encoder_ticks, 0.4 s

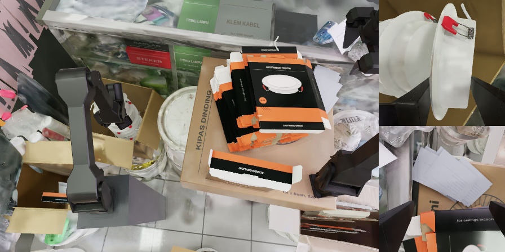R joints -15 103 95 -83 0 81, 315 -394 154, -2 0 -100, -99 11 2, 86. L joints 1 157 58 44 -22 -114, 415 379 -223, 53 38 -76, 65 38 65, 38. Camera -53 57 684, 36 -1 -93, -7 -100 -2
1879,3224,3131,1101,2051,2974,86,2054,3833,2706,2550,1793,751,38

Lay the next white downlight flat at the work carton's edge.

1879,3224,3130,1101,2051,2974,86,2065,3808,2705,2538,1797,763,24
